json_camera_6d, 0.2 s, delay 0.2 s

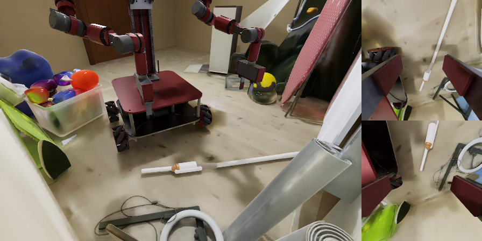R -162 -63 829, 0 82 57, 38 52 -76, 92. L 370 -177 1005, 0 83 56, 40 52 -76, 61. Base. Camera 873, 0 -83 -56
{"right": {"position": [-0.162, -0.063, 0.829], "rotation": [0.924, -0.216, 0.317, 0.383, 0.523, -0.761], "gripper": 0.092}, "left": {"position": [0.370, -0.177, 1.005], "rotation": [0.918, -0.220, 0.330, 0.397, 0.519, -0.757], "gripper": 0.061}, "base": [0.000, 0.000, 0.000]}

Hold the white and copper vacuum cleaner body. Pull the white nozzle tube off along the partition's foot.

{"right": {"position": [-0.162, -0.039, 0.845], "rotation": [0.924, -0.217, 0.316, 0.383, 0.522, -0.762], "gripper": 0.092}, "left": {"position": [0.370, -0.154, 1.021], "rotation": [0.918, -0.220, 0.330, 0.397, 0.520, -0.757], "gripper": 0.060}, "base": [0.000, 0.000, 0.000]}
